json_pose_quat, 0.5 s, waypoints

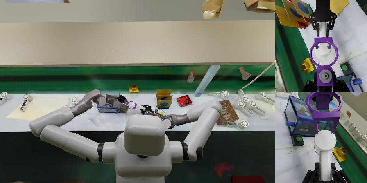R 390 -16 110, 63 71 -31, 75 -45 49, 26. L 390 114 212, 28 -54 -80, -75 40 -53, 30. Camera -139 25 1234, 52 -1 -85, -1 -100 0
{"right": {"position": [0.390, -0.016, 0.110], "rotation": [0.088, -0.620, -0.518, -0.582], "gripper": 0.026}, "left": {"position": [0.390, 0.114, 0.212], "rotation": [0.005, 0.445, -0.836, 0.320], "gripper": 0.030}}

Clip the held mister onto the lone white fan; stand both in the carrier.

{"right": {"position": [0.395, 0.007, 0.124], "rotation": [0.088, -0.596, -0.546, -0.583], "gripper": 0.000}, "left": {"rotation": [0.004, 0.445, -0.836, 0.320], "gripper": 0.000}}
